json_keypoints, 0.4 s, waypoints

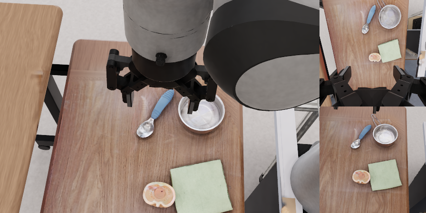R 333 -15 291, 3 4 -100, -100 5 -3, 78. Camera 317 245 792, 3 -45 -89, -100 -7 0
{"arm": {"points": [329.8, -20.3, 411.0, 382.2, -17.5, 292.5, 284.5, -12.6, 289.8]}}

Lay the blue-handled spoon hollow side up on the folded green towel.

{"arm": {"points": [328.8, -72.5, 344.2, 379.2, -65.5, 226.6, 290.4, -50.0, 224.0]}}
